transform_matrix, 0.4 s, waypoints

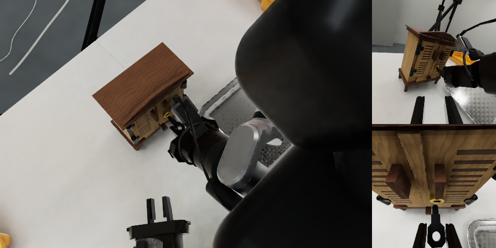R 302 -16 134, 78 -8 -63, -8 -100 2, 21. L 204 143 184, 79 -60 12, -60 -72 35, 23. Camera 106 162 884, 24 -24 -94, -71 -71 0
right matrix: 0.626 -0.081 0.776 0.302 -0.032 -0.996 -0.078 -0.016 0.779 0.024 -0.626 0.134; gripper: 0.021
left matrix: 0.125 -0.599 0.791 0.204 0.346 -0.721 -0.601 0.143 0.930 0.348 0.117 0.184; gripper: 0.023

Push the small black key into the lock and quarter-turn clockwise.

right matrix: 0.622 -0.087 0.778 0.303 -0.035 -0.996 -0.084 -0.017 0.783 0.025 -0.622 0.133; gripper: 0.000
left matrix: 0.125 -0.598 0.791 0.204 0.345 -0.722 -0.600 0.143 0.930 0.348 0.116 0.184
